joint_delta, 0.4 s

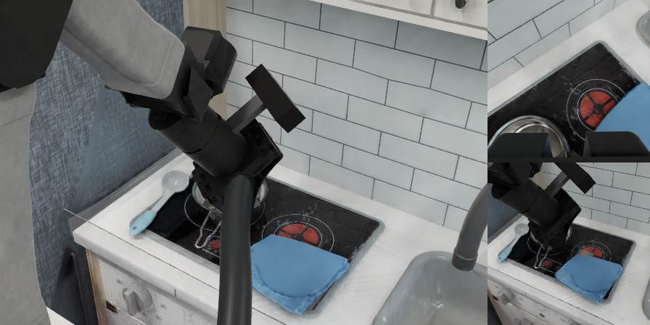R joints 12 102 55 -12 24 42, 381 37 26, 55 -30 -78, -57 -82 -8, 5. Camera -105 -299 513, 68 46 -57, 56 -83 0

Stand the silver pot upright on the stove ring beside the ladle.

R501500504496500500521
